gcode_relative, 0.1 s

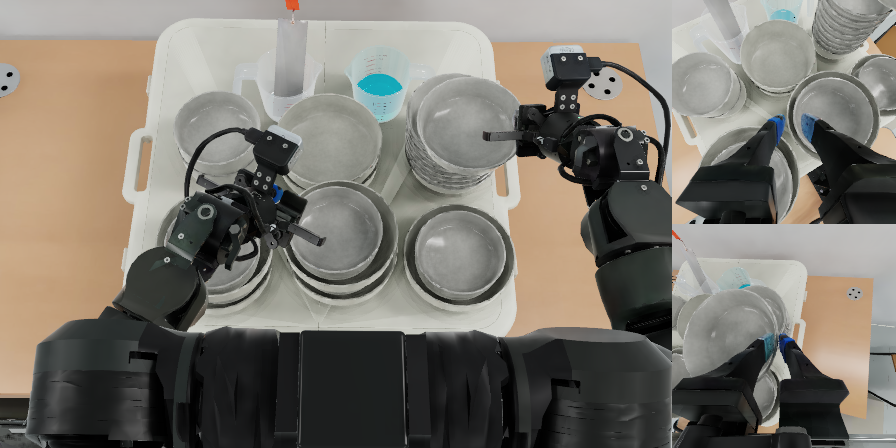R 423 -221 182, 67 22 -71, 17 -98 -14, 5. L 324 70 143, 55 -33 -77, -49 -87 2, 20. Camera -95 11 981, 42 0 -91, 1 -100 1

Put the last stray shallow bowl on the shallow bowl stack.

T1 G91 G1 X11.3 Y0.0 Z-0.3 A0.0 B0.0 C-0.2 S0.0
T2 G91 G1 X0.0 Y0.0 Z0.0 A0.0 B0.0 C0.0 S19.1
